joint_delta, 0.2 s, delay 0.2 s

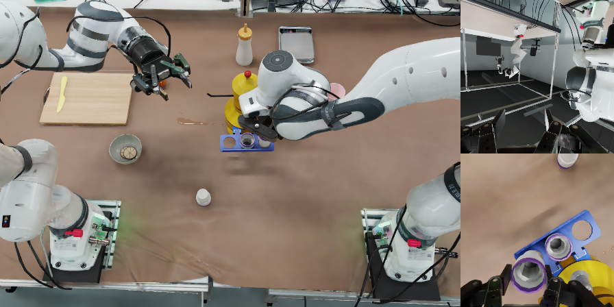R joints 12 5 47 -130 -7 133 -86, 268 -77 174, -1 -1 -100, 50 87 -1, 50. L joints -87 -8 67 -132 -70 67 -56, 221 162 468, -78 -62 8, 62 -78 -9, 60. Camera -285 17 1158, 44 2 -90, 3 -100 -1

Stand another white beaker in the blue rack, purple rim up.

R498499501500492507510460
